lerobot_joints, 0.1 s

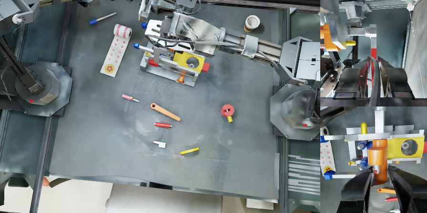R joints -11 26 -30 -14 91 94, 132 14 198, 25 1 -97, -24 -97 -7, 23. L joints 48 13 19 -105 61 125, 235 -2 247, -20 -98 -5, 98 -20 1, 9. Camera -196 22 919, 19 1 -98, 9 -100 1
{"right_j1.pos": -10.7, "right_j2.pos": 25.8, "right_j3.pos": -30.5, "right_j4.pos": -13.7, "right_j5.pos": 90.7, "right_j6.pos": 94.5, "right_grip.pos": 38, "left_j1.pos": 47.6, "left_j2.pos": 13.1, "left_j3.pos": 18.9, "left_j4.pos": -105.0, "left_j5.pos": 60.8, "left_j6.pos": 125.0, "left_grip.pos": 15}

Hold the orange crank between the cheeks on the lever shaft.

{"right_j1.pos": -10.7, "right_j2.pos": 25.8, "right_j3.pos": -30.5, "right_j4.pos": -13.7, "right_j5.pos": 90.6, "right_j6.pos": 94.5, "right_grip.pos": 31, "left_j1.pos": 48.0, "left_j2.pos": 14.2, "left_j3.pos": 20.6, "left_j4.pos": -108.7, "left_j5.pos": 64.8, "left_j6.pos": 128.6, "left_grip.pos": 0}
